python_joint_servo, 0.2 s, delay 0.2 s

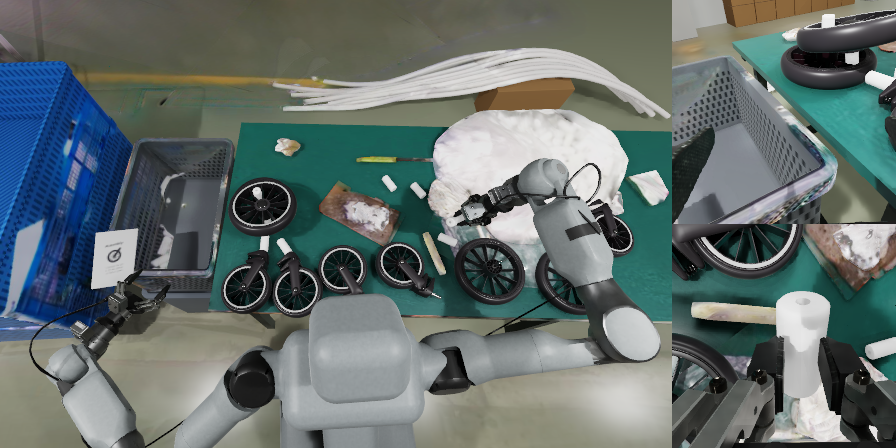R joints -72 -21 49 94 41 8 -85, 406 -354 224, 13 36 -93, 93 29 24, 22. L joints 122 -42 -98 -85 -58 3 74, 302 567 147, 83 -49 -27, -51 -86 0, 100. Camera -27 39 1182, 42 -3 -91, -5 -100 0
right.servo_j([-1.249, -0.363, 0.856, 1.646, 0.711, 0.143, -1.491])
right.gripper.move(0.022)
left.servo_j([2.121, -0.734, -1.705, -1.492, -1.008, 0.048, 1.296])
left.gripper.move(0.100)

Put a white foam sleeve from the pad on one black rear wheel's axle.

right.servo_j([-0.662, -0.281, 0.233, 1.616, 0.801, 0.080, -1.498])
right.gripper.move(0.000)
